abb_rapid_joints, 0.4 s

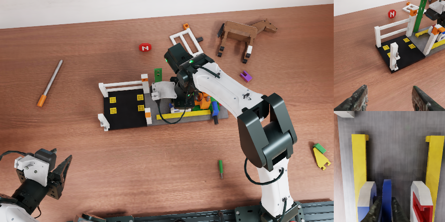R joints 28 127 98 -55 -13 -63, 375 -3 57, -2 23 -97, 100 4 -1, 7. L joints 66 61 44 -79 64 97, 190 308 218, 80 -40 -45, -44 -90 1, 40. Camera 49 61 910, 33 -4 -94, -8 -100 1
T_ROB_R: MoveAbsJ [27.9,126.6,97.7,-54.8,-12.7,-62.9], vmax, fine, tool0;
T_ROB_R: g_MoveTo 7.3;
T_ROB_L: MoveAbsJ [66.5,60.8,44.1,-79.4,63.5,96.8], vmax, fine, tool0;
T_ROB_L: g_MoveTo 39.5;

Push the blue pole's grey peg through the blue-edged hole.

T_ROB_R: MoveAbsJ [27.6,126.6,97.6,-54.4,-13.2,-63.1], vmax, fine, tool0;
T_ROB_R: g_MoveTo 20.2;
T_ROB_L: g_MoveTo 39.7;
